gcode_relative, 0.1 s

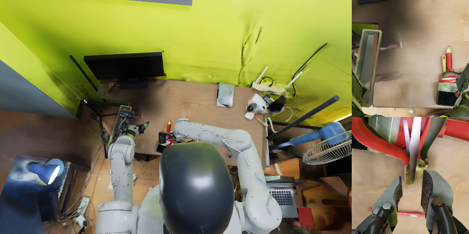R 412 21 50, 6 14 -99, 100 3 6, 24. L 458 233 284, 81 -14 -57, -16 -99 2, 121. Camera 79 26 1359, 34 0 -94, -4 -100 -1

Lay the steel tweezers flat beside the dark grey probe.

T1 G91 G1 X0.1 Y0.0 Z-2.7 A0.0 B0.0 C0.0 S23.4
